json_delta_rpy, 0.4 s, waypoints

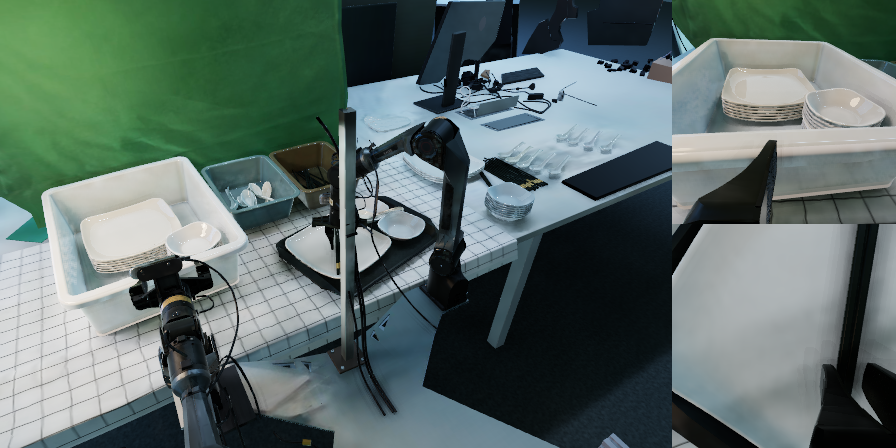R 245 -140 37, 2 4 -100, -45 -89 -5, 28. L 183 289 159, 98 -7 -19, -6 -100 4, 100. Camera -569 300 772, 72 -38 -59, -47 -88 0

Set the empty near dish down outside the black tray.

{"right": {"position": {"x": -1.9, "y": -1.5, "z": -7.1}, "rotation": {"roll": -0.3, "pitch": 0.7, "yaw": 0.1}}}
